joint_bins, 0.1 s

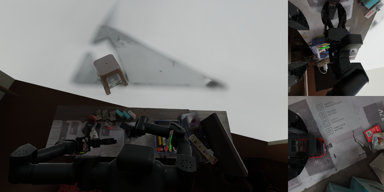R joints -47 -12 83 -92 -66 65 -24, 292 105 33, 12 31 -94, 93 -38 -1, 47. L joints -11 105 -67 -130 104 6 -37, 189 194 251, 18 -90 -41, -22 -44 87, 68. Camera 72 -33 1373, 40 2 -92, 4 -100 0

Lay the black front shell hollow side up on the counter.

128 128 126 125 125 131 125 91 128 128 128 128 128 128 128 164
